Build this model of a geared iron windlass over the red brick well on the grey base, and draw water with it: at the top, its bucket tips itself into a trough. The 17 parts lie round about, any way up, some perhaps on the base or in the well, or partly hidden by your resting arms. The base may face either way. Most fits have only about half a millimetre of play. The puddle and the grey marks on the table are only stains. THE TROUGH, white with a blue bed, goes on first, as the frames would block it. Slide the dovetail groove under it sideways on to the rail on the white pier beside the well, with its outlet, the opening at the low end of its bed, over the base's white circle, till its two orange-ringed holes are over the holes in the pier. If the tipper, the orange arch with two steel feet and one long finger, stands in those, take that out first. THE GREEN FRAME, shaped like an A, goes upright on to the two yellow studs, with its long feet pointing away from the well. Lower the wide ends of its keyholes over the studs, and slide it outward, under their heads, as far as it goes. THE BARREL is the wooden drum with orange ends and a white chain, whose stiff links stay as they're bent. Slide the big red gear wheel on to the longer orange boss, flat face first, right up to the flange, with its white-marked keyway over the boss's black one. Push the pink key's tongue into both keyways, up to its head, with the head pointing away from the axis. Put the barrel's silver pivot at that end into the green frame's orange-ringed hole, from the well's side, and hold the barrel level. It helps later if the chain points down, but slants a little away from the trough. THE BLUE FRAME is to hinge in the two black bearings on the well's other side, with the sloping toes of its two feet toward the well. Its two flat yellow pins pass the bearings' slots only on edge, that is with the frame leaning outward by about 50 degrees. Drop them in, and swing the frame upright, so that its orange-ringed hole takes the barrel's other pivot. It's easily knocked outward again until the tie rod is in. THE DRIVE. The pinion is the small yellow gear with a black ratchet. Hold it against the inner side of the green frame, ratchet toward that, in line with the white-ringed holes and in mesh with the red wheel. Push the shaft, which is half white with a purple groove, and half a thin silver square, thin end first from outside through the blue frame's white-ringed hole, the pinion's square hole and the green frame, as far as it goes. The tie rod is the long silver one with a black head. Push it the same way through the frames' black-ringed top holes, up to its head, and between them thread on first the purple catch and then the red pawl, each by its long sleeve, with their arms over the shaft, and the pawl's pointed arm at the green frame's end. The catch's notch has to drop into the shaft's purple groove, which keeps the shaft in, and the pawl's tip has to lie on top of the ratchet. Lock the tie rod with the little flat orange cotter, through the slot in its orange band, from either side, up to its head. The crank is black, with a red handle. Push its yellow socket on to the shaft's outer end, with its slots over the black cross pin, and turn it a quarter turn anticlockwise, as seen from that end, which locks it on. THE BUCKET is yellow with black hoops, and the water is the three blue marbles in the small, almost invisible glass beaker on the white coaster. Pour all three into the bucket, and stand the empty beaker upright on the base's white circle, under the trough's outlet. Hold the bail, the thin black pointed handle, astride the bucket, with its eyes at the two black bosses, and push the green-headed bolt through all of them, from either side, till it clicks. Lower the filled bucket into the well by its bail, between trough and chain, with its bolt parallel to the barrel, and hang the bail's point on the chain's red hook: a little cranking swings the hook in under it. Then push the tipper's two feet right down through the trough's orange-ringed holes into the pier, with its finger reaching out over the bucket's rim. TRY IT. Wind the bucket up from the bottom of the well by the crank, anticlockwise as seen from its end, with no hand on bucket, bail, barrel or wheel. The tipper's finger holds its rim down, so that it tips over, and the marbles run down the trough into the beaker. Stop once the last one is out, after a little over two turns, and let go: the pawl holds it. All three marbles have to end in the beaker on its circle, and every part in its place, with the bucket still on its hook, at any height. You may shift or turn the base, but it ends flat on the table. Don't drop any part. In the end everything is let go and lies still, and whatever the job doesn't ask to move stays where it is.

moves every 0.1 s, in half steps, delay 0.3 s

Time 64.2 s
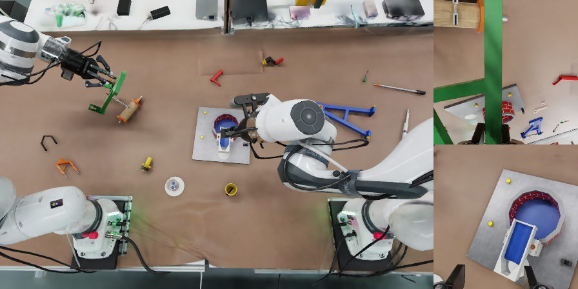C571 R509675319462588528591530529058e625566253 L398679376577563486533479592016e368573287

L587474467492492487490
L569478469491492492490
L573478467492492490490
L576478469491492489490
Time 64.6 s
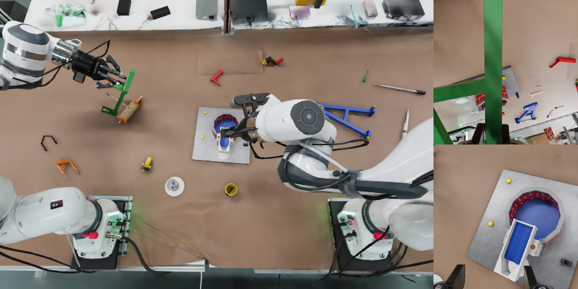C571 R509675319462588528591530529058e625566253 L410677374582556486530478593016e370572286

L587478467490492486490
L569482469492494490490
L573484467492494490490
L574482468492492490490
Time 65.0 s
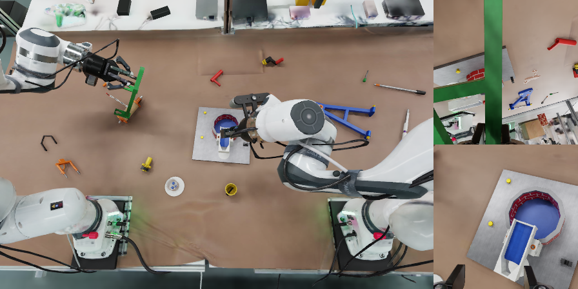C571 R509675319462588528591530529058e625566253 L422674372587548486527478594016e372572285

L584482467492492487490
L567486468494494491490
L570490467494494491490
L572490469495494489490
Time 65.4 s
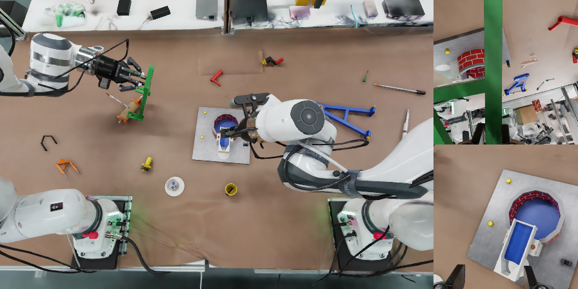C571 R509675319462588528591530529058e625566253 L432673371590541486525478595016e373572285

L583492469494494487490
L565496471496494492490
L569502472494494491490
L573504474495494489490
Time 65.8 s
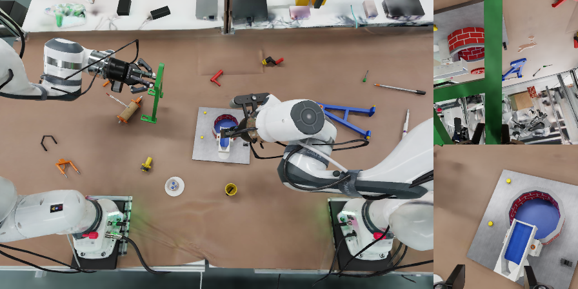C571 R509675319462588528591530529058e625566253 L446670368594531486521479596016e376572285

L584506475494494487490
L568512478494496491490
L572518479494496491490
L575518481492494490490
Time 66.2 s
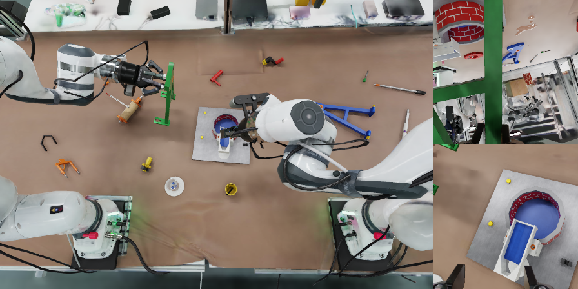C571 R509675319462588528591530529058e625566253 L457667365597523487518479596016e378572286

L578518480493494488490
L585522477493494488490
L586526476493496488490
L575528478494496491490
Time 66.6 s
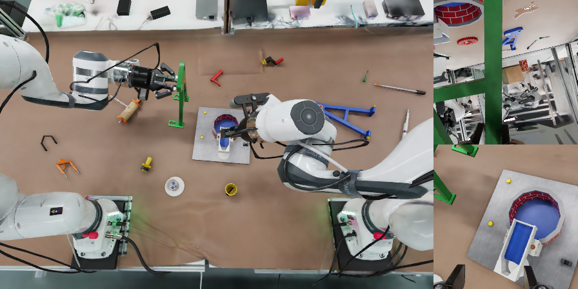C571 R509675319462588528591530529058e625566253 L469667363598514488515479597016e380574289

L563530482493498493490
L548528489495498497490
L539526492495498497490
L535526495
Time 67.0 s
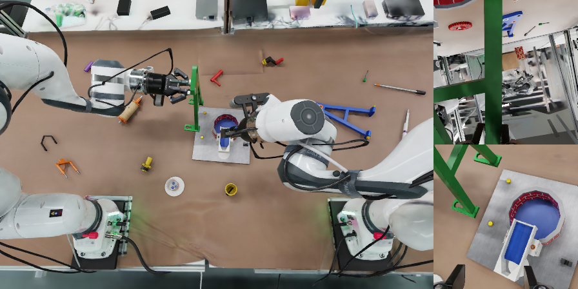C571 R509675319462588528591530529058e625566253 L481668360599505489512480597016e382576293

L533528493496498499490
L532532492
L530534491494498501490
L524540492
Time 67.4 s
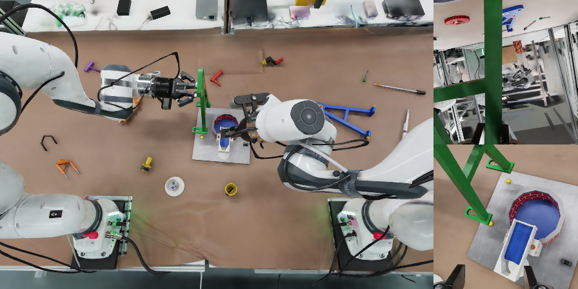C571 R509675319462588528591530529058e625566253 L486670359599501490510481598016e384579297

L520542492
L514544493
L512542493
L509540494
